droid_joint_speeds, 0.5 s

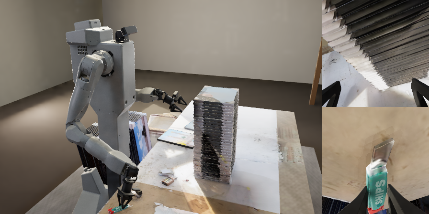R joints 17 -15 -6 84 85 -36 72, 298 -464 40, -13 -36 -92, 80 -59 12, 25. L joints -30 16 -1 -133 -6 36 0, 443 258 419, 93 2 -38, -12 -93 -34, 89. Camera 984 -1643 1142, -33 88 -34, 94 35 0

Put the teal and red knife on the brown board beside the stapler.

[-0.03, 0.06, -0.06, -0.10, 0.02, 0.06, -0.09, 1.00, 0.00, 0.00, 0.00, 0.00, 0.00, 0.00, 0.00, 0.01]
